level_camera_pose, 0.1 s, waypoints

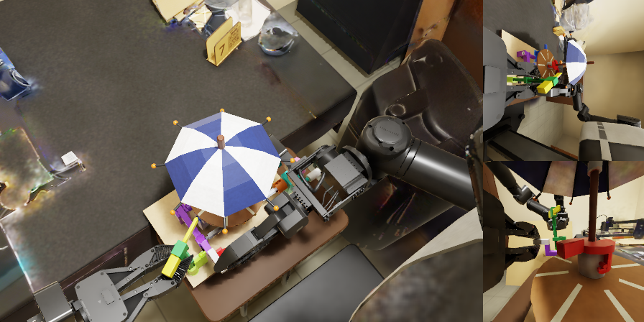R -32 669 117, -79 25 -57, 21 97 12, 16. L -92 635 128, 78 26 57, 59 0 -81, 11. Camera 787, 0 91 42, 100 0 0
R492667279421525443521597512016 L477659282578526557559500419011

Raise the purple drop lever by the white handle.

R492668279421524444520597514000 L477659282578526557559499419000
